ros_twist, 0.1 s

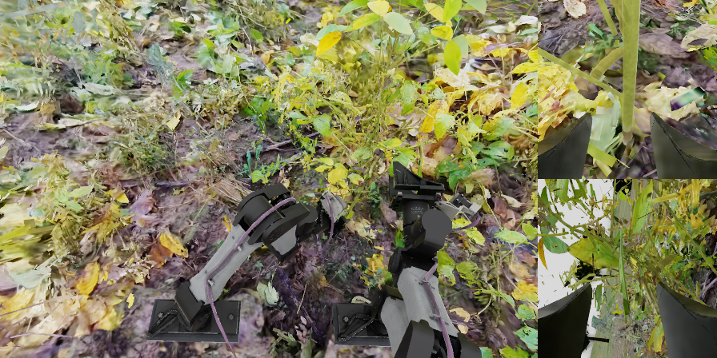R 309 -264 326, 99 -13 6, 4 -15 -99, 57. L 314 -173 84, 53 -83 -15, -84 -54 -1, 51. Camera -133 31 981, 54 3 -84, 2 -100 -2

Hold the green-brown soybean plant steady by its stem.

right_twist: {linear: {x: 0.031, y: -0.005, z: -0.011}, angular: {x: 0.04, y: -0.01, z: -0.01}}
right_gripper: {position: 0.056}
left_twist: {linear: {x: 0.013, y: -0.019, z: -0.011}, angular: {x: 0.00, y: 0.00, z: 0.00}}
left_gripper: {position: 0.050}
